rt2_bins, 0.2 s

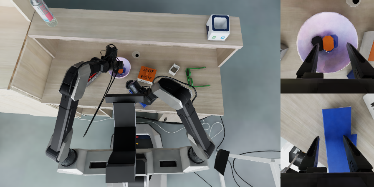R 321 -22 51, 37 23 -90, 57 -82 3, 47. L 508 89 102, 46 -21 -86, -13 -98 18, 55. Camera 30 -49 1002, 30 0 -95, -2 -100 -1

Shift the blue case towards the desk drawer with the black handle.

0 130 129 131 129 126 127 246 128 128 128 128 128 128 123
